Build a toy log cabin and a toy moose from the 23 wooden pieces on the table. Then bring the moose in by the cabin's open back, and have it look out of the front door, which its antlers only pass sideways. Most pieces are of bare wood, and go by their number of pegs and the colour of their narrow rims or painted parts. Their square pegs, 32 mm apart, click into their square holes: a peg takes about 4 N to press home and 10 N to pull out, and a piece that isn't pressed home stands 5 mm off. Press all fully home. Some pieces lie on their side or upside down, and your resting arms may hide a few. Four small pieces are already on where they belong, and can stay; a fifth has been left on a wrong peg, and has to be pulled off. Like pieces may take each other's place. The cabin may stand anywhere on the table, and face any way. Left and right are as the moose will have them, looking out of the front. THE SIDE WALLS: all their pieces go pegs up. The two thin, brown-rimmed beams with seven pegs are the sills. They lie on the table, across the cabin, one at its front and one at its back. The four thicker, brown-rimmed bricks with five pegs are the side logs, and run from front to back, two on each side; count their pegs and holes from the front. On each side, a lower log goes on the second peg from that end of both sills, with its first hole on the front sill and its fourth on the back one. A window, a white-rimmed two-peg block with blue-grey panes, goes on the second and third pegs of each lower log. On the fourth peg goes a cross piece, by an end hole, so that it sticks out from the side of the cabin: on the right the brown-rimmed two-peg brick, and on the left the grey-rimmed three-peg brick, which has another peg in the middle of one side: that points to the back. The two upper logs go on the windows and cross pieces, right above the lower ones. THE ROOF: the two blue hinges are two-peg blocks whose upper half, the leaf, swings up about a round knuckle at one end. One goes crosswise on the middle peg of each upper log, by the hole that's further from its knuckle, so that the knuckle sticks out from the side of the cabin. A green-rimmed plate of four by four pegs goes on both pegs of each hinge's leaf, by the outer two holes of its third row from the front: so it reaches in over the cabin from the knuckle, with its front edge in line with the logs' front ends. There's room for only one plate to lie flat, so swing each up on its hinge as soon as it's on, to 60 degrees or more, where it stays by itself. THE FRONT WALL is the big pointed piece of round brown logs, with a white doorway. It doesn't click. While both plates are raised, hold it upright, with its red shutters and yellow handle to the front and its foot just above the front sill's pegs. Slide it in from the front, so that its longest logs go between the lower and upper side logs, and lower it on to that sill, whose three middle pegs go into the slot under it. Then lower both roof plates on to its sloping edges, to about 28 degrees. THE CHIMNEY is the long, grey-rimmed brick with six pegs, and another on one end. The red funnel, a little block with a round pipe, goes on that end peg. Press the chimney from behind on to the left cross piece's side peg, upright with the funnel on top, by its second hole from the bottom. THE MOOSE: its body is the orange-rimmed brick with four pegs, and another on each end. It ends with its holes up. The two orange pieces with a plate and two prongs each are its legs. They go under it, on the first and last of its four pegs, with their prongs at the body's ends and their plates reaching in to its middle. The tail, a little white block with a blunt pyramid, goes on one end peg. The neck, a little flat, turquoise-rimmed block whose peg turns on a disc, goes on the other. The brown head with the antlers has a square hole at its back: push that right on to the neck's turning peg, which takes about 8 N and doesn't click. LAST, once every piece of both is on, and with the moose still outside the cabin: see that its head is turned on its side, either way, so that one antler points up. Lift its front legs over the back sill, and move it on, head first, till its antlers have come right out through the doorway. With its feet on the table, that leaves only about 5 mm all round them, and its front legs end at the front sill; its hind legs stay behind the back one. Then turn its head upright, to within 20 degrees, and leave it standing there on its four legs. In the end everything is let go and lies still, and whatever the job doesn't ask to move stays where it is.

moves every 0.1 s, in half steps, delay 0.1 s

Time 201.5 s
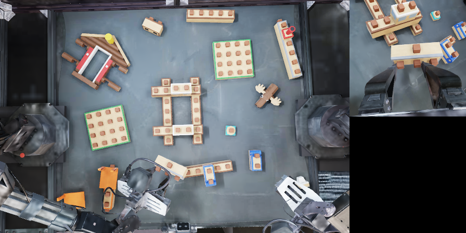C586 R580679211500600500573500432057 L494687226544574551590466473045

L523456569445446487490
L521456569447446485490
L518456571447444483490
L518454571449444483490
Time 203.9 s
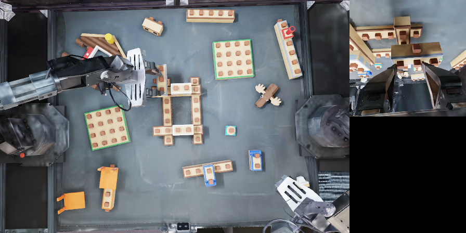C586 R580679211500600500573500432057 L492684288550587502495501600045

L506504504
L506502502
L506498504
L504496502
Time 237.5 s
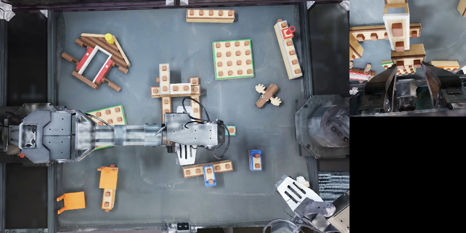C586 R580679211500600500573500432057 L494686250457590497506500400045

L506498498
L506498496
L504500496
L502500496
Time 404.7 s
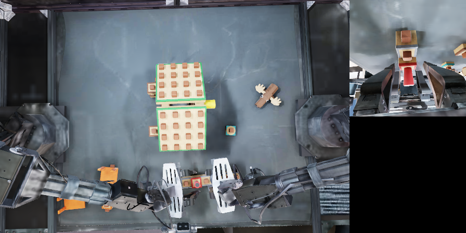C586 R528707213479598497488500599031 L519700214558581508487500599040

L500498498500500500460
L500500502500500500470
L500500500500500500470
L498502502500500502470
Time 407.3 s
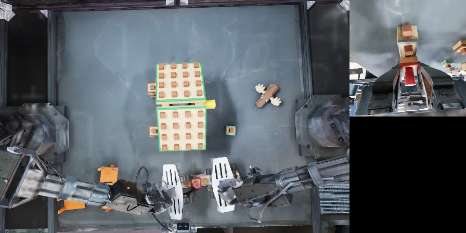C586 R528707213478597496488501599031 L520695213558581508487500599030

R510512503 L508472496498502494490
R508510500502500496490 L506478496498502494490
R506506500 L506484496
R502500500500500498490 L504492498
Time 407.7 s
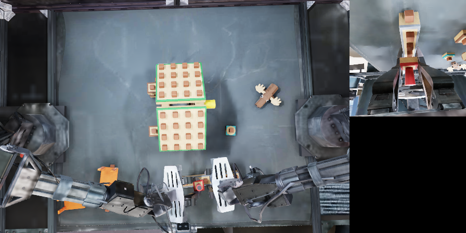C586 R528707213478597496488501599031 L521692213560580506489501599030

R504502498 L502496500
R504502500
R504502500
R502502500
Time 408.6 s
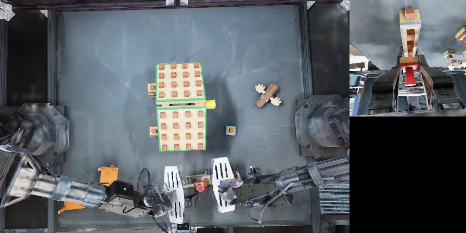C586 R528707213478598497488501599031 L521691213561579506489501599030

L497480486498498498490
L493460472494496496490
L480444451479482489490
R502504498 L469440436465470482490
L463456440455462482490
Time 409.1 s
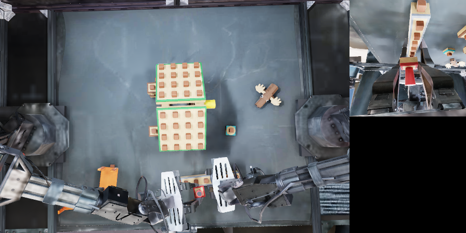C586 R528707213478598497488501599031 L519682207566575504477515596030

L458478452453460486490
L458496468448458489490
L459504476448458491490
L459510476448460495490
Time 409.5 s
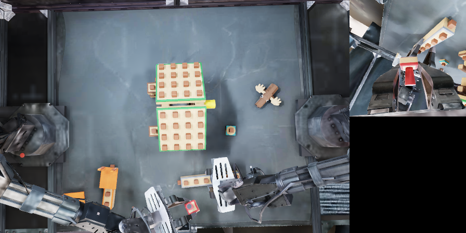C586 R528707213478598497488501599031 L513679200572570499454548575030

L457516478446462497490
L457520482446460497490
L457524484446460499490
L457530488448460501490
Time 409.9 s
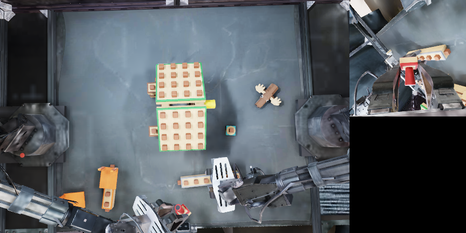C586 R528707213478598497488501599031 L506680197574567495440570538030

L458530490448460503490
L460534496448458505490
L458536498448458505490
L460540500448458505490
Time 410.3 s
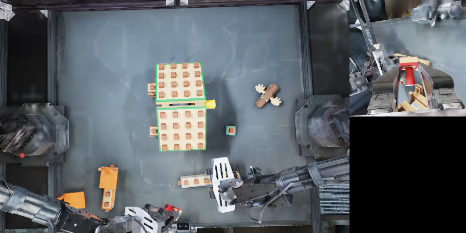C586 R528707213478598497488501599031 L500684195575565492434575492030

L460540502450458505490
L462542508452456506490
L463542512452454506490
L467540516452454504490
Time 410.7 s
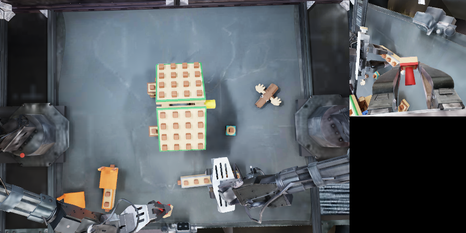C586 R528707213478598497488501599031 L494690196576565492441562448030

L469542520452454504490
L475542525454454502490
L477542527456452500490
L478546531458452500490
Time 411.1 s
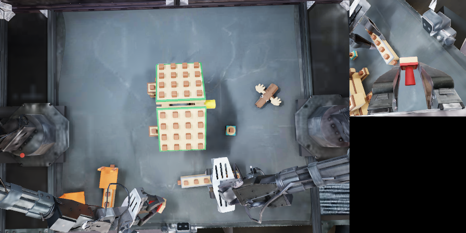C586 R528707213478598497488501599031 L491694199578563494464537414030

L480552533458452498490
L486554537460454496490
L492554540462456494490
L504558544472460495490
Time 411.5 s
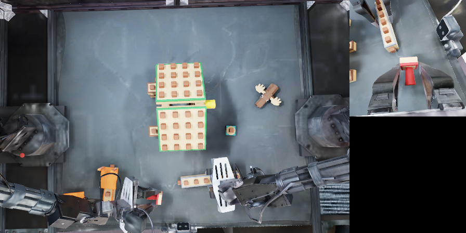C586 R528707213478598497488501599031 L489699203581559500494507400030

L515560551480464497490
L530548546494478500490
L544530536502488502490
L545516522506496500490
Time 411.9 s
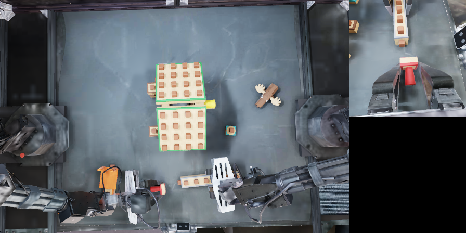C586 R528707213478598497488501599031 L494705208581558506510496401030

L537514516
L521516513506500502490
L509516510506502502490
L502514508506502502490
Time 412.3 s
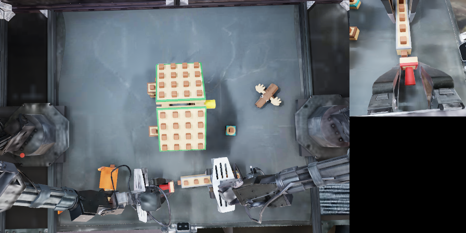C586 R528707213478598497488501599031 L499705208581558507511496401030

L499514510506500502490
L497516510506500502490
L500514508
L500510508
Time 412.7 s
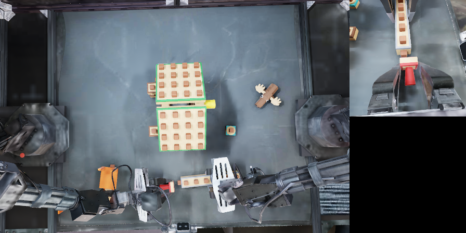C586 R528707213478598497488501599031 L499706209581558507510497401030

L500506508
L500504506
L500502504
hold
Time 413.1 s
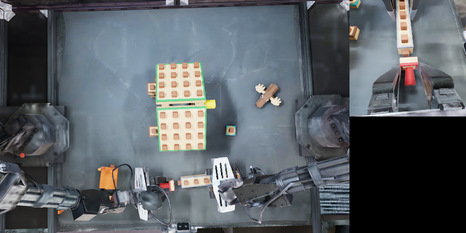C586 R528707213478598497488501599031 L499707210581558508511499401030

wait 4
L502504504
L506506506500498500490
L506504506
L508500504
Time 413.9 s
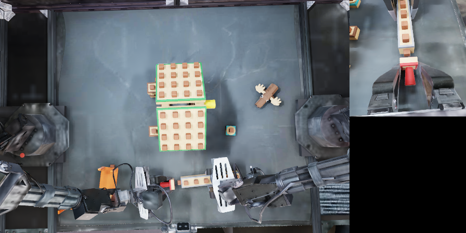C586 R528707213478598497488501599031 L499708210581558508510500401030

L512500503
L510500501
L506500502
hold
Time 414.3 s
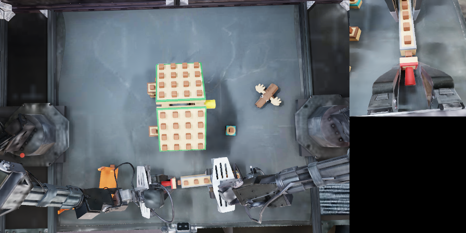C586 R528707213478598497488501599031 L500708211581558509511500401030

hold
hold
hold
L502498496
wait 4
L502500500
L504500500
L508498500
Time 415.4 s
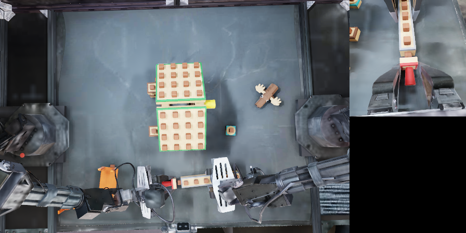C586 R528707213478598497488501599031 L501707211581558508511499401030

L508500502
L510502503
L512500503
L510500503
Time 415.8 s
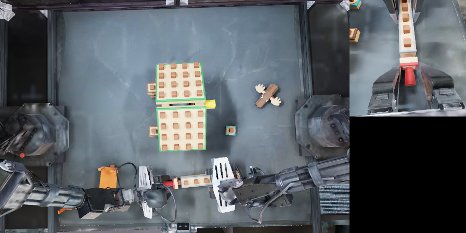C586 R528707213479598497488501599031 L502707211581558509512498401030

L504500500
hold
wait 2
R496500500 L506498502
R490500499500500502490 L512494505502498498490
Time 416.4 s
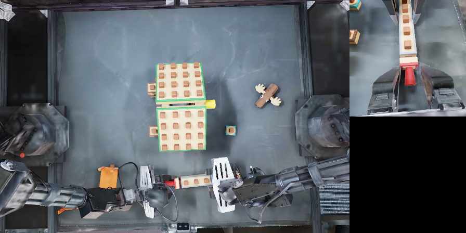C586 R528707213479598497488501599031 L503707211581558509511499401030

R486498499 L516494509
R480498499500500504490 L518492509
R476494499498500506490 L519490511502498496490
R472494497498500508490 L523488513502496494490
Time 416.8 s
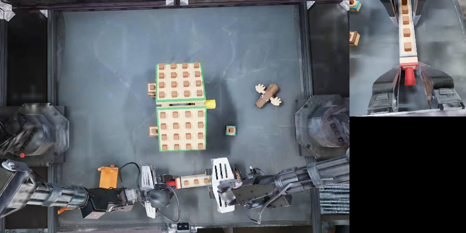C586 R528707213480598497488501599031 L504707211581558509511500401031

R474494499498500508490 L519488513500496494490
R474494499498500508490 L517488513500496496490
R474494499498500508490 L517488513
R474494499498500508490 L517488511
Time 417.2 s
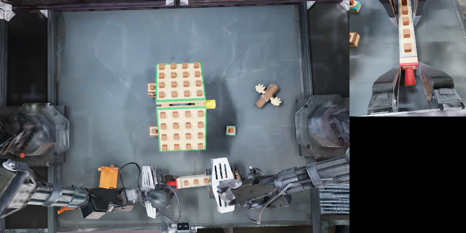C586 R528707213480598497488501599031 L504708211581558509511500401031

R480496501498500506490 L514490509
R486496499 L510494506
R492498500498500504490 L504496504500498498490
R492500500 L504496504
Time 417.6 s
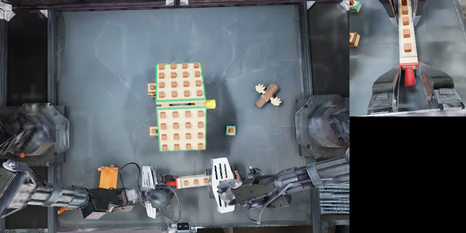C586 R528707213480598497488501599031 L504708211581558509511500401031

R496500500 L500498502498500500490
R504502500500500502490 L496500500
L496500500
hold
hold
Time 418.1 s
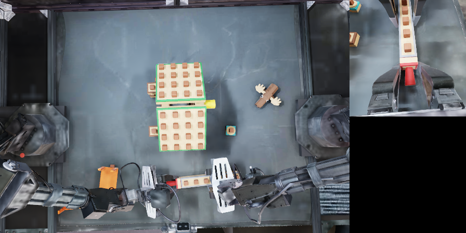C586 R528707213479598497488501599031 L504708211581558509511500401031

L496502502
hold
hold
hold
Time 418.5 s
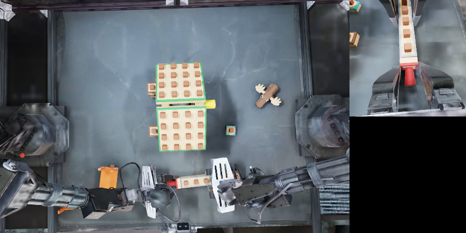C586 R528707213479598497488501599031 L504708211581558509511499401031

hold
hold
R498500500500500502517 L498500500500500500514
R500500500500500502517 L498500500500500500513
R500500500500500502515 L496500500500500502512
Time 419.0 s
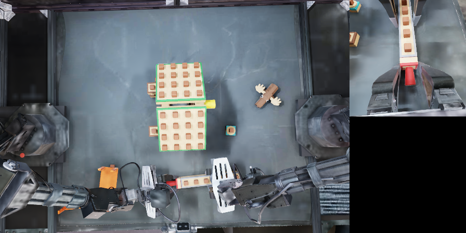C586 R530708213480598497488500599045 L504708211581558509511500401041

R494494500
R490492501
R494496504 L502496498
R494496502 L502496498
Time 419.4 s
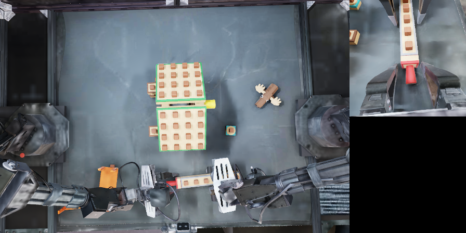C586 R529708213480598497488501599046 L503708211580559509512499401043

R494494502 L502496498
R496496504 L502496500
R502472502 L482484495
R506448502 L464470494
